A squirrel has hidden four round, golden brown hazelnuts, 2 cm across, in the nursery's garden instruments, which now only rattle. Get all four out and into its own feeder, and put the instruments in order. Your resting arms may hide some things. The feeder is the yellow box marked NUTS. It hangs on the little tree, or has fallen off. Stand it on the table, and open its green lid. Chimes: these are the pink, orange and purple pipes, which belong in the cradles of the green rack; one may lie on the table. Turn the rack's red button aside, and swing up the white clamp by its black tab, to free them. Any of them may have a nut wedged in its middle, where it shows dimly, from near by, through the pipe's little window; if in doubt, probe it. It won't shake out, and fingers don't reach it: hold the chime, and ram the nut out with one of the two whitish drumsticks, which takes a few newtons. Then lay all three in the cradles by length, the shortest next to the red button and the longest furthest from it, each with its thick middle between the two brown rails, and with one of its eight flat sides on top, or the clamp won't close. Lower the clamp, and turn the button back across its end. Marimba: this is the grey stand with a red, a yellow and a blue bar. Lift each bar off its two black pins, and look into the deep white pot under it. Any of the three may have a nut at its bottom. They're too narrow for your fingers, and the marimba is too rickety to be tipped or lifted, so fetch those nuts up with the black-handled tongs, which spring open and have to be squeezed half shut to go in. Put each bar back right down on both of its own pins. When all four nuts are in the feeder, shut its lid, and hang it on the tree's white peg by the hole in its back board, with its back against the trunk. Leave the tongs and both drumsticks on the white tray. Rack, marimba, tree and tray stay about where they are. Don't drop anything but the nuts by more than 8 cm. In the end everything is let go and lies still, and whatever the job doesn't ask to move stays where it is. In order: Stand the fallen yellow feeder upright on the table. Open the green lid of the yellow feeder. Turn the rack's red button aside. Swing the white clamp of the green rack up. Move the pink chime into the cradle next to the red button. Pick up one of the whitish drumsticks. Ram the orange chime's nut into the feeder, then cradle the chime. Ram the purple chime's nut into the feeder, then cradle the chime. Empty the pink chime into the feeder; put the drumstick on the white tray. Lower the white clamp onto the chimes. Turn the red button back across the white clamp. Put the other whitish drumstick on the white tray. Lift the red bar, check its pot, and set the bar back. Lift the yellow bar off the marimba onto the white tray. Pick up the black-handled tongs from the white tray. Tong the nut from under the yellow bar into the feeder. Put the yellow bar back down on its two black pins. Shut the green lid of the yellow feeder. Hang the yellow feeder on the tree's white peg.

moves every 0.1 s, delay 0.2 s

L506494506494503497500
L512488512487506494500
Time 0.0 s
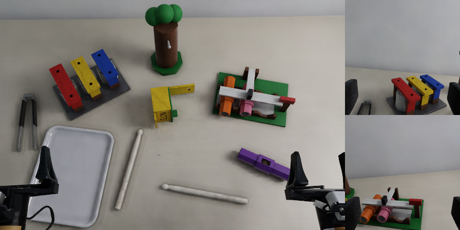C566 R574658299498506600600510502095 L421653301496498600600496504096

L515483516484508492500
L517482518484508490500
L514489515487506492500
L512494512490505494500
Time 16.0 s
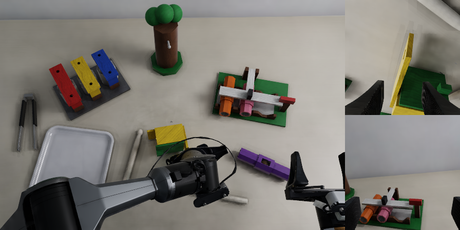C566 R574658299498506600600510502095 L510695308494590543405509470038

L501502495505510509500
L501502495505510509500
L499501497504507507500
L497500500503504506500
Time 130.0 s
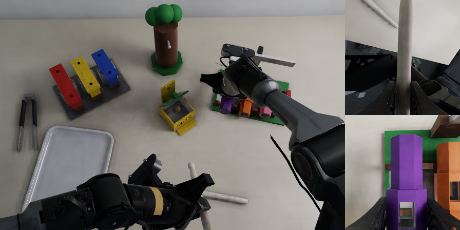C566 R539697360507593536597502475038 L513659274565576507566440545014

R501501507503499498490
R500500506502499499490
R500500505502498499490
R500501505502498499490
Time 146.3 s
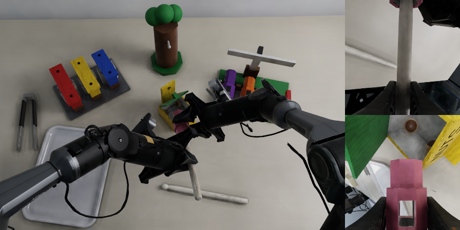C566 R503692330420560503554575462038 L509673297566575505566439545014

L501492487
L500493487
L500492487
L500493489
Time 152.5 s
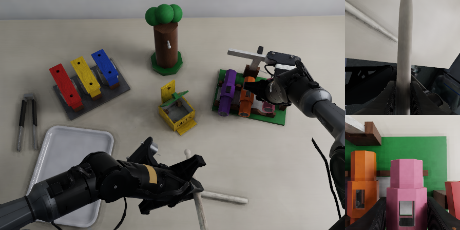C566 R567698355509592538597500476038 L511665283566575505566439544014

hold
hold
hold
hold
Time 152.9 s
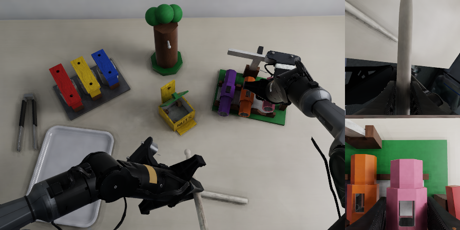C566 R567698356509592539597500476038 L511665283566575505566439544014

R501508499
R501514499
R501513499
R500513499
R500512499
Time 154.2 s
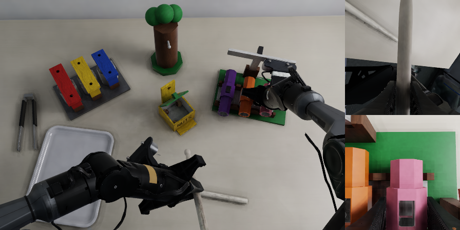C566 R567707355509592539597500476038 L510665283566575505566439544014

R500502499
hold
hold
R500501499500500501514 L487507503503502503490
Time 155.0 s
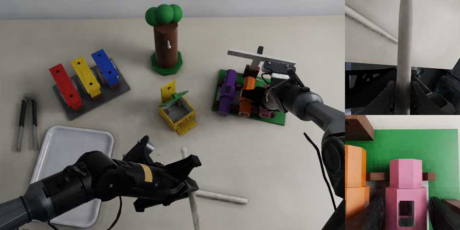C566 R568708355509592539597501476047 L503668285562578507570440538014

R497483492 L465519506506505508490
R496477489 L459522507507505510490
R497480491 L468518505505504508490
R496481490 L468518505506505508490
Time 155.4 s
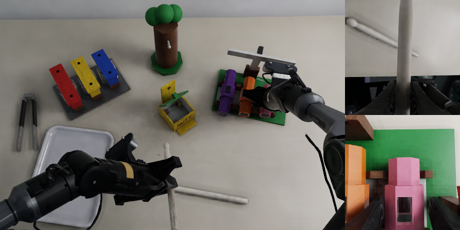C566 R568705354509591540597501475047 L494673288557581509576443531014

R497479488 L465518506506505508490
R497476486 L460521506507506509490
R497481489 L468517504505505507490
R498489492 L468518504505505507490
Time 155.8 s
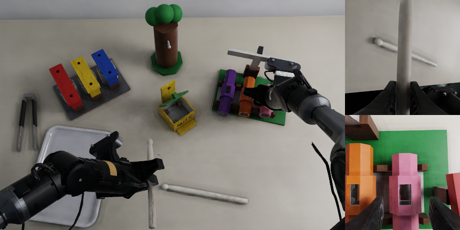C566 R567697351509591540597501475047 L482678291550585513583448522014

R498495495 L465519505506505508490
R499498496 L460521506507505509490
R498498497 L469517503505504507490
R498498497 L468517504505505507490
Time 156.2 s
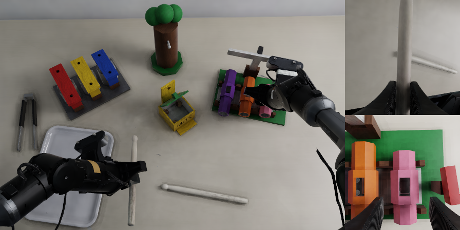C566 R567696350509591540597501475047 L473683293545588516587453515014

R498498498 L465518505506505508490
R499498498 L460521506507506509490
R500498499 L470517504505504507490
L469516505506504507490
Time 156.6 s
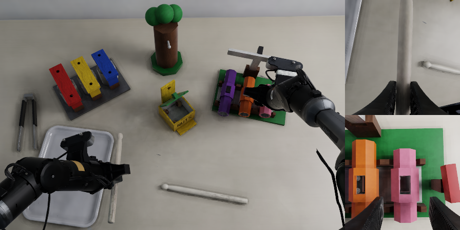C566 R566696350509592539597501475047 L462688295539590519591459507014

L466517508508504508490
L460520509509505509490
L470516507507504507490
L470516507506504507490
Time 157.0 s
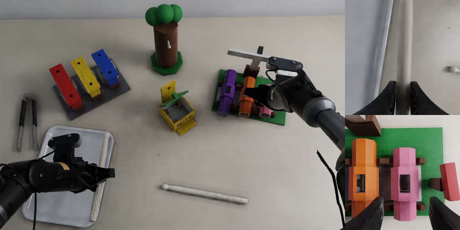C566 R566695350509592539597501475047 L450693297532592524594467498014

L467518507506504507490
L462521507506504508490
L470518505505503507490
L480521503503502505490
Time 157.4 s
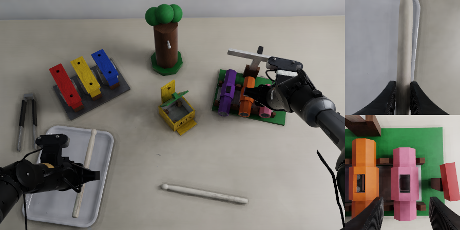C566 R566695350509592539597501475047 L441697300528592529596474491014

L487523501502501503490
L490524500
L491521499
L493517499500498501490
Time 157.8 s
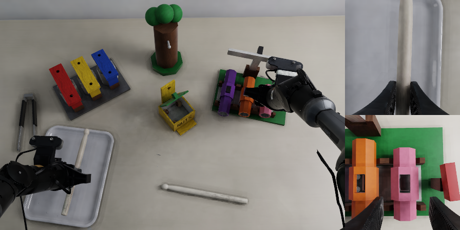C566 R566695350509592539597501475047 L435703302525592532597478486014

L495515498
L497514497
L498514496
L498514495
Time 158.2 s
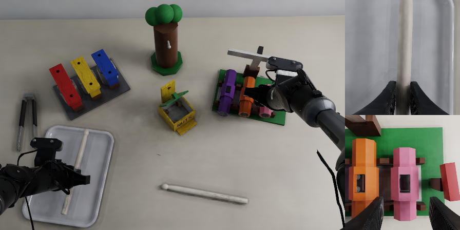C566 R566695350509592539597501475047 L434707303525591533597479485014

L498514494
L499513494
L499510494
L498507494
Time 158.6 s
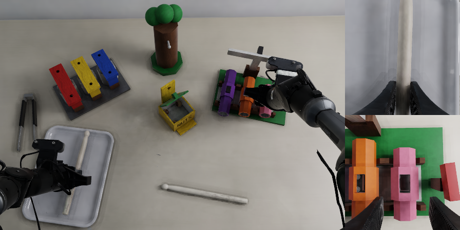C566 R566695350509592539597501475047 L434709303525591533597479485014

L498506494
L499506493
L499506493
L499505493
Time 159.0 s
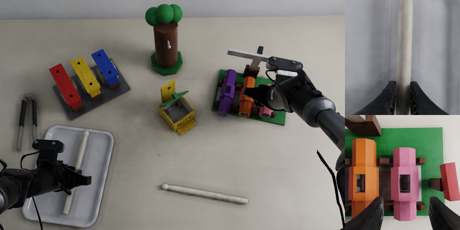C566 R566695350509592539597501475047 L434710303524591534597480486014

L499504494
L499503497
L499502498
hold
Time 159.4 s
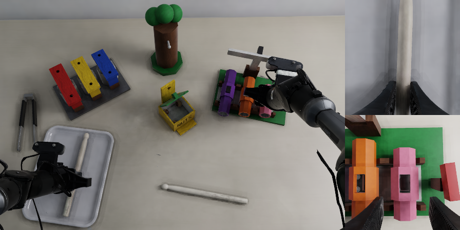C566 R566695350509592539597501475047 L434711301524592532597480487014

hold
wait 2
R497487508503499500500 L500500500500501500514
R495475516505499500500 L501499500500501500513
R494466521507499500500 L501499500500501500510
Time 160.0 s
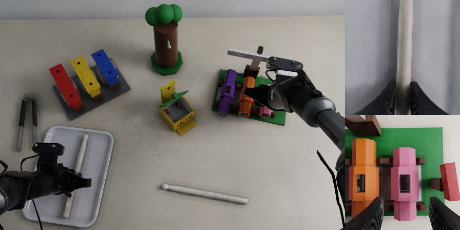C566 R566695350509592539597501475047 L434711301523592532597480488016

R492463524506499499493 L500497500
R491464524504500499493 L499494499
R492470520503500499500 L499492499
R491475521 L499487498
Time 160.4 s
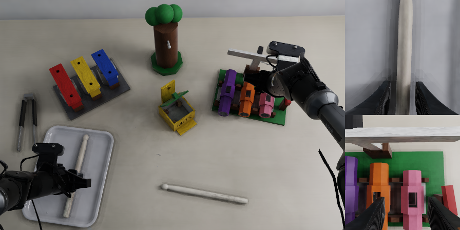C566 R564681359509588547597502476041 L433711300522592531597480488025

R491481522500500499500 L499485498
R491483522 L499484499
R494491514 L499488500
R491489521499500498490 L497481498
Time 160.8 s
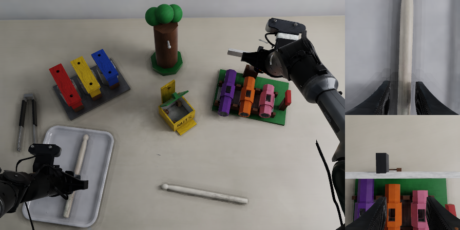C566 R561673366510586549597503476040 L432708299523592531597480487025

R487485531499500498490 L495474495
R489489525499500499495 L496478496
R494497512 L498488497
R498505502 L500494500
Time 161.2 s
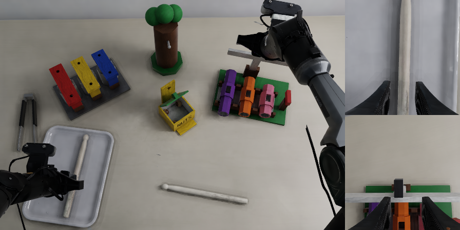C566 R558667375511586550597502476031 L431702297524592531597479488025

R499506500 L500495502
R499506501 L500495503
R499504501 L500495503
R499502500 L500497503
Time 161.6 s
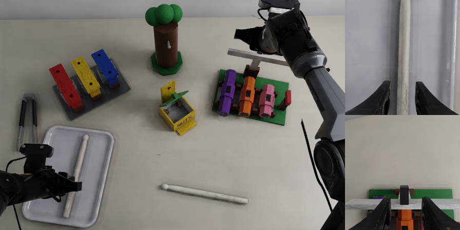C566 R558668375511587548597501476031 L431702297524592531597479487025

L500498501
hold
hold
hold
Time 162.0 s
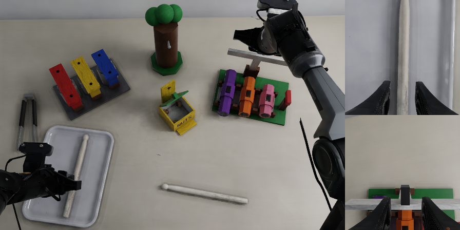C566 R557668375511587548597501476031 L431701298524592532597479487025

hold
R502508504
R503515507
R503514506
R502516507
R504516508
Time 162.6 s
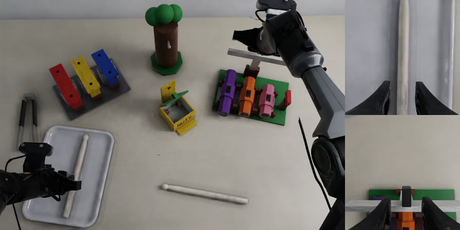C566 R557671376511587548597501477031 L431701298524592532597479487025

R504515509
R505514508
R505510505
R505508505
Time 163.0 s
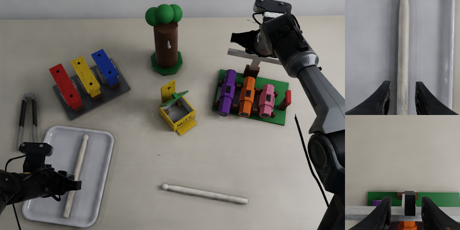C566 R557675378510587548597501477031 L431701298524592532597479487025

R505508505
R506510506
R506510506
R505507505
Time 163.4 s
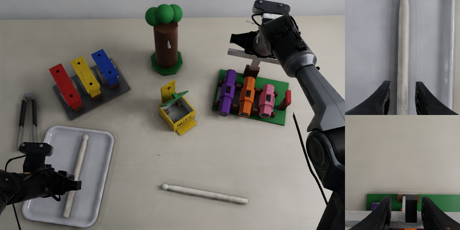C566 R557677379510587548597501477031 L431701298524592532597479487025

R505505504
R504502503
R504501503
R504501503
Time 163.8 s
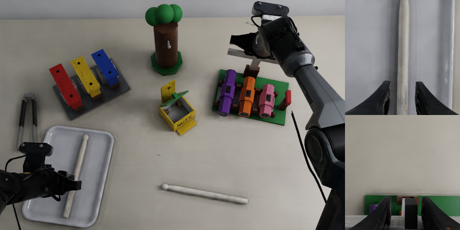C566 R557679380510587548597501477031 L431701298524592532597479487025

R505501502
R504501502
R503501501
hold
hold
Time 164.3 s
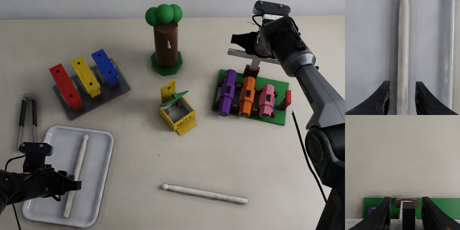C566 R558678381510587549597501477031 L431701298524592532597479487025

hold
hold
hold
hold
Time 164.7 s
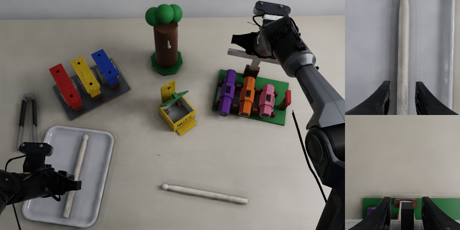C566 R558679380511587548597501477030 L431701298524592532597479487025

R500500500500500500495
R500500500500500500495
R500500500500500500495
R500500500500500500495
R500500500500500500495
R500500500500500500495
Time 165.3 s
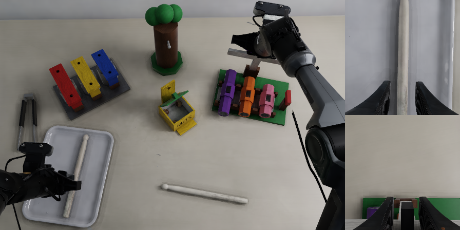C566 R558679380511587548597501477023 L431701298524592532597479487025

R500500500500500500495
R500500500500500500495
R500500500500500500495
R500500500500500500495
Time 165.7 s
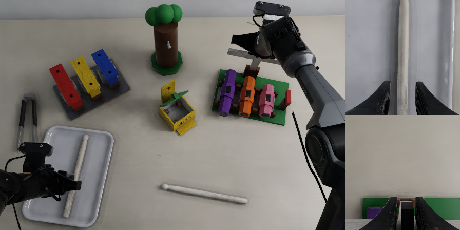C566 R558679380511587548597501477016 L431701298524592532597479487025

R500500500500500500495
R500500500500500500495
R499500500500500500495
R499500500500500500495
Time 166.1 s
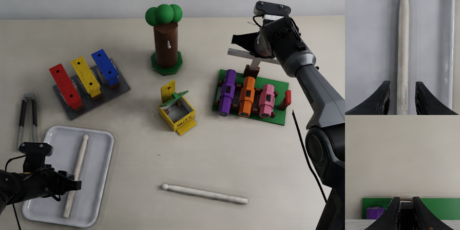C566 R558679380511587548597501477012 L431701298524592532597479487025

R499500500500500500507
R497501491502500499500
R494502482504500499500
R494505475504500499500
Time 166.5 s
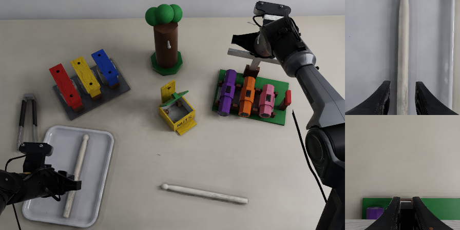C566 R558679380511586550597501477012 L431701298524592532597479487025

R494508470503501499500
R493511468502501499500
R492514467502501499500
R494519469502501499500
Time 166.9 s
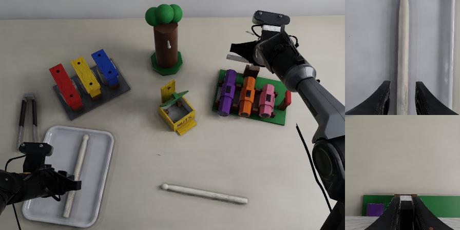C566 R557680373512582557597501477012 L431701298524592532597479487025

R494521471502501499500
R495524473502501499500
R495527475502501499500
R497522482
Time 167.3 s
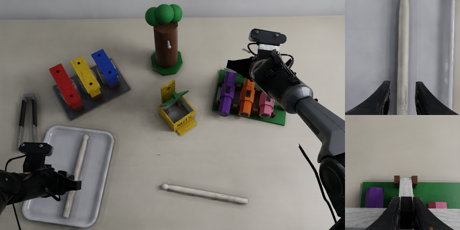C566 R555683366513578561597501477012 L431701298524592532597479487025

R498523485500501499500
R498523486500501499500
R498526486
R499522489499501500500
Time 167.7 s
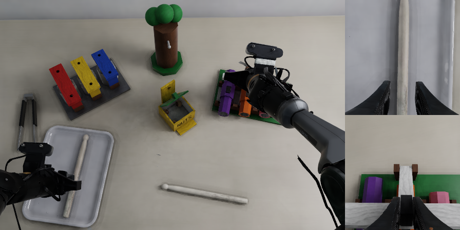C566 R554688362515575565597501477012 L431701298524592532597479487025

R499520491
R499521492499501500500
R499522492
R499523492
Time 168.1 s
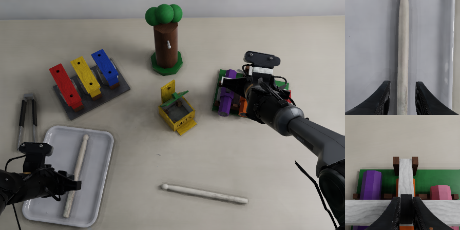C566 R554690360515573567597501477012 L431701298524592532597479487025

R498523492498501500500
R499523493
R499518495
R500513497
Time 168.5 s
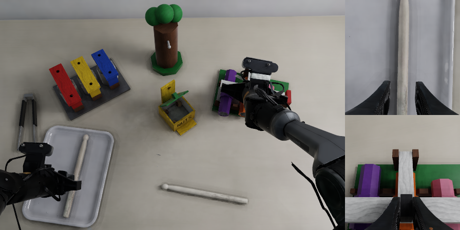C566 R553694359516573567597501477012 L431701298524592532597479487025

R500510498
R500509498
R500509498
R500509498
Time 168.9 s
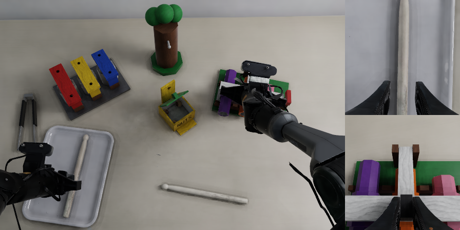C566 R553695358516573567597501477012 L431701298524592532597479487025

R500509498
R500509498
R500509498
R500508498498500500517
R500508498498500500517
R501506499499500500509
R503500500
R503499500
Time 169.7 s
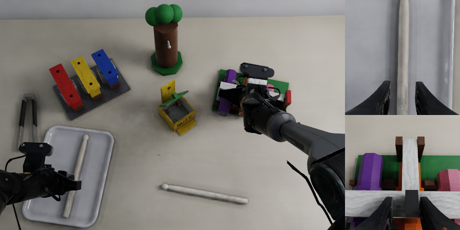C566 R552698358514574565597502478028 L431701298524592532597479487025

R503499500
R500489490
R498478481
R503476479496502498500
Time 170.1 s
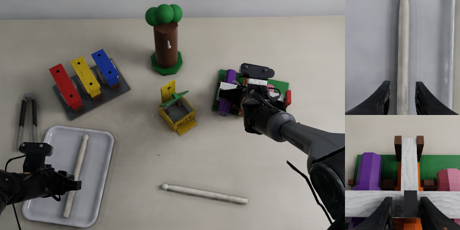C566 R552698357514575565597502477028 L431701298524592532597479487025

R508478482493502496500
R519485488488503496500
R527486494486504497500
R534486498484504500500
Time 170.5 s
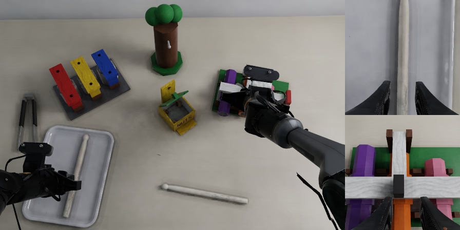C566 R556692350519580557597495475028 L431701298524592532597479487025

R537486499483503502500
R524489500488501503500
R520489501490499505500
R518489502492498507500
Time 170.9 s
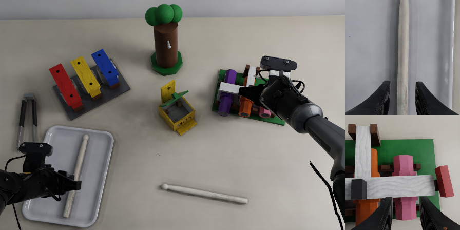C566 R568690349521589540595490471028 L431701298524592532597479487025

R517489504492497507500
R512491503494498506500
R509493503496497506500
R507495503497496505500
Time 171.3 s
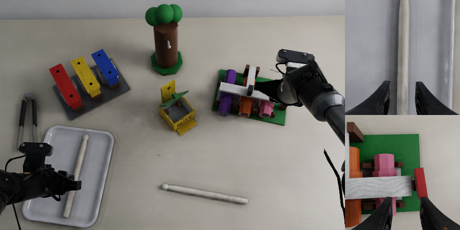C566 R574688349515593533596494473028 L431701298524592532597479487025

R507495504498496505500
R506495504498496505500
R505495504499497505500
R505495504499497505500
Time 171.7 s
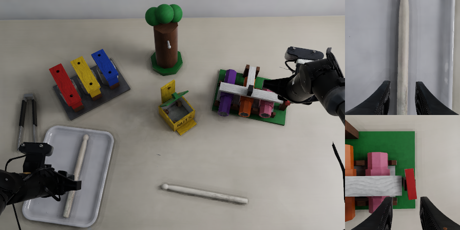C566 R577688349509595529597498476028 L431701298524592532597479487025

R505495505499497504500
R503495505499497503500
R500495505500498502500
R498495504
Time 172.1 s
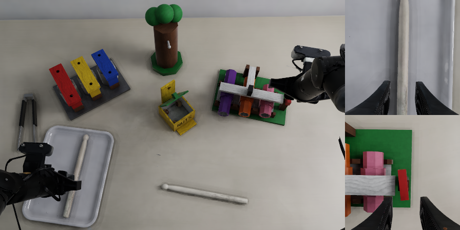C566 R580688349505596526598501479028 L431701298524592532597479487025

R498495504
R498495505
R498495505
R498496504
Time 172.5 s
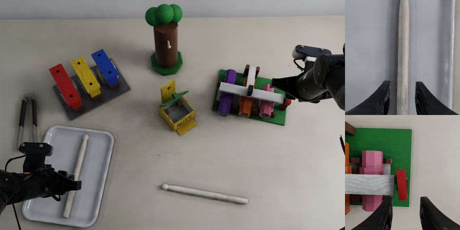C566 R580687349504597526598501479028 L431701298524592532597479487025

R498498502
hold
hold
hold
